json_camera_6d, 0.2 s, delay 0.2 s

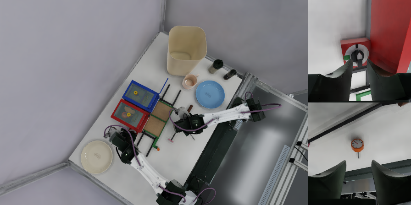R 223 170 897, 2 20 98, 82 -56 9, 51. L -147 202 906, -24 -25 94, 46 -88 -12, 29. Camera 986, 0 -18 -98
{"right": {"position": [0.223, 0.170, 0.897], "rotation": [-0.572, -0.800, 0.179, 0.820, -0.565, 0.095], "gripper": 0.051}, "left": {"position": [-0.147, 0.202, 0.906], "rotation": [-0.856, -0.403, -0.323, 0.459, -0.881, -0.115], "gripper": 0.029}}

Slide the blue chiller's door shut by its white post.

{"right": {"position": [0.221, 0.169, 0.896], "rotation": [-0.576, -0.799, 0.176, 0.818, -0.566, 0.106], "gripper": 0.052}, "left": {"position": [-0.148, 0.202, 0.909], "rotation": [-0.860, -0.401, -0.317, 0.453, -0.884, -0.111], "gripper": 0.028}}
